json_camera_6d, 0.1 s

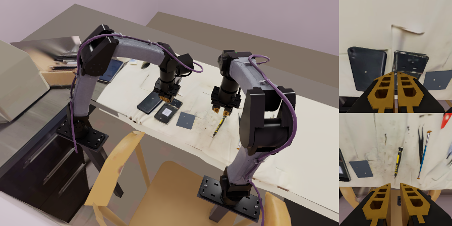R 195 -7 842, 0 59 81, 92 32 -23, 14. L -11 -60 980, -1 58 82, 92 34 -22, 2. Camera 798, 0 -58 -82
{"right": {"position": [0.195, -0.007, 0.842], "rotation": [0.395, -0.743, 0.540, 0.919, 0.322, -0.229], "gripper": 0.014}, "left": {"position": [-0.011, -0.060, 0.980], "rotation": [0.403, -0.746, 0.530, 0.915, 0.336, -0.224], "gripper": 0.002}}

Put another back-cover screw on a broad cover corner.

{"right": {"position": [0.196, -0.007, 0.842], "rotation": [0.395, -0.743, 0.541, 0.919, 0.321, -0.229], "gripper": 0.013}, "left": {"position": [-0.010, -0.055, 0.985], "rotation": [0.403, -0.745, 0.532, 0.915, 0.334, -0.226], "gripper": 0.000}}
